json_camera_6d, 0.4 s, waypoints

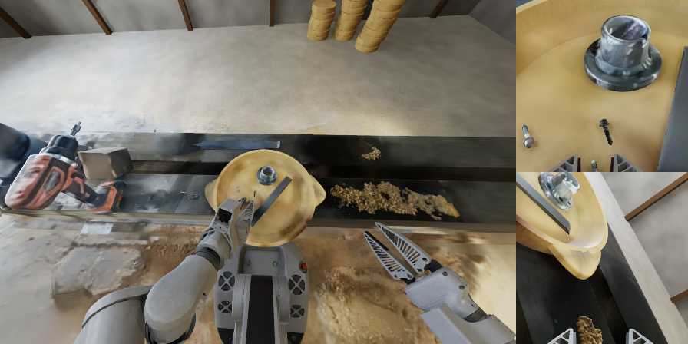R 316 161 420, -35 -61 71, 40 -78 -47, 33. L -37 107 540, 27 -29 92, 94 30 -18, 20. Base. Camera 563, -2 -46 -89
{"right": {"position": [0.316, 0.161, 0.420], "rotation": [-0.845, -0.124, -0.519, 0.405, -0.783, -0.472], "gripper": 0.033}, "left": {"position": [-0.037, 0.107, 0.540], "rotation": [0.226, -0.908, -0.354, 0.936, 0.303, -0.179], "gripper": 0.020}, "base": [0.000, 0.000, 0.000]}

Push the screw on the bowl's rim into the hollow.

{"right": {"position": [0.316, 0.161, 0.420], "rotation": [-0.846, -0.122, -0.519, 0.403, -0.783, -0.473], "gripper": 0.033}, "left": {"position": [-0.039, 0.099, 0.536], "rotation": [0.218, -0.909, -0.354, 0.941, 0.292, -0.170], "gripper": 0.020}, "base": [0.000, 0.000, 0.000]}
